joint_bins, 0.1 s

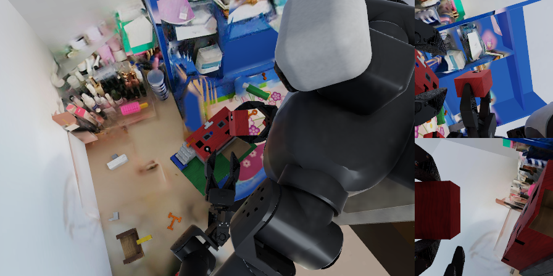R joints 5 -57 76 -116 -159 19 56, 203 -29 222, 78 61 15, -52 76 -39, 78. L joints -22 59 -95 -87 -11 -61 39, 191 63 180, 41 -90 16, -85 -44 -30, 53. Camera 111 304 1000, 17 -30 -94, -86 -51 0

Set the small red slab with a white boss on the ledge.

128 138 128 134 128 131 133 103 129 124 128 127 131 130 126 148
